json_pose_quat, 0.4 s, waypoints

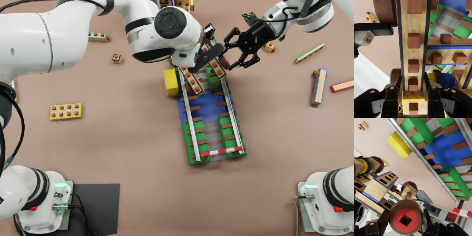R 406 -140 263, -42 76 -50, -52 -65 -55, 58. L 467 -55 278, 46 -27 -84, -41 78 -48, 32. Camera -93 19 1035, 35 1 -94, 0 -100 -1
{"right": {"position": [0.406, -0.140, 0.263], "rotation": [0.384, -0.852, 0.161, 0.318], "gripper": 0.058}, "left": {"position": [0.467, -0.055, 0.278], "rotation": [0.193, -0.266, 0.922, -0.203], "gripper": 0.032}}

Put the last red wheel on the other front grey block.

{"right": {"position": [0.407, -0.141, 0.264], "rotation": [0.386, -0.851, 0.164, 0.316], "gripper": 0.070}, "left": {"position": [0.466, -0.054, 0.278], "rotation": [0.193, -0.264, 0.923, -0.200], "gripper": 0.000}}
